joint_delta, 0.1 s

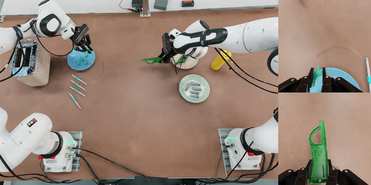R joints 8 35 29 -113 31 158 -91, 519 -87 89, -2 54 -84, 100 4 0, 37. L joints 51 57 -66 -104 30 118 92, 578 375 118, -23 -40 -89, -88 47 1, 22. Camera -40 44 1050, 33 1 -95, -2 -100 -2

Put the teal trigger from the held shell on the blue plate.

R459475500497469427447463 L500533508554497449577478
